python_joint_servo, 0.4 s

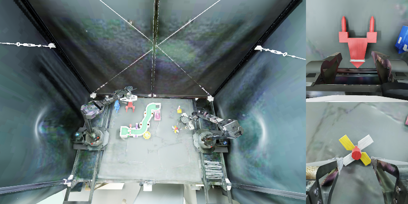R joints -65 -9 61 61 56 -133, 111 -247 60, -29 65 -70, 91 42 1, 43. L joints 51 17 10 2 57 -40, 331 208 67, 8 -2 -100, 1 100 -2, 63. Camera -234 9 1226, 45 -1 -90, 2 -100 2
right.servo_j([-1.139, -0.161, 1.071, 1.056, 0.974, -2.323])
right.gripper.move(0.043)
left.servo_j([0.898, 0.293, 0.170, 0.037, 1.002, -0.704])
left.gripper.move(0.063)

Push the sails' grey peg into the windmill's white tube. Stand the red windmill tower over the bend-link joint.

right.servo_j([-1.085, -0.097, 1.084, 1.119, 0.937, -2.346])
right.gripper.move(0.044)
left.servo_j([0.893, 0.330, 0.201, 0.041, 0.960, -0.721])
left.gripper.move(0.064)
